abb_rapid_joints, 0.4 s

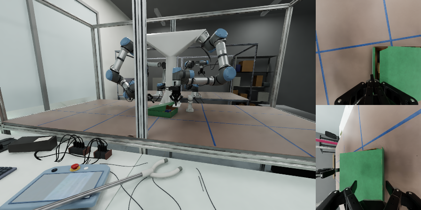R joints 33 -68 80 -13 113 -264, 432 -121 69, 13 70 -71, -12 -70 -71, 88. L joints -36 -131 -92 -88 -114 -54, 474 128 105, 0 0 -100, -17 -98 0, 0. Camera 1688 256 341, -95 -23 -20, -24 97 0
T_ROB_R: MoveAbsJ [32.6,-67.6,79.9,-12.9,113.3,-263.7], vmax, fine, tool0;
T_ROB_R: g_MoveTo 87.8;
T_ROB_L: MoveAbsJ [-36.1,-130.9,-92.0,-87.9,-114.1,-53.7], vmax, fine, tool0;
T_ROB_L: g_MoveTo 0.0;

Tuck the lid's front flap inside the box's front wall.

T_ROB_L: MoveAbsJ [-35.1,-132.3,-90.2,-88.6,-113.5,-54.6], vmax, fine, tool0;
